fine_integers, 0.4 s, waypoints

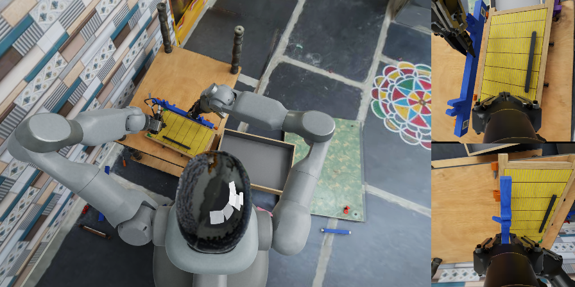R 512 164 456, 16 51 -84, -95 32 2, 20. L 466 271 403, 38 -22 -90, -90 17 -41, 0. Camera -41 0 1533, 36 2 -93, 9 -100 2
51154,16439,45613,-15333,21583,4676,1994,46642,27084,40294,-18284,22709,-6179,0

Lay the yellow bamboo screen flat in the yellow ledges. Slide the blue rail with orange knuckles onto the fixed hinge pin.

51632,16644,43573,-15413,21812,4277,0,46640,27096,40289,-18285,22702,-6168,0
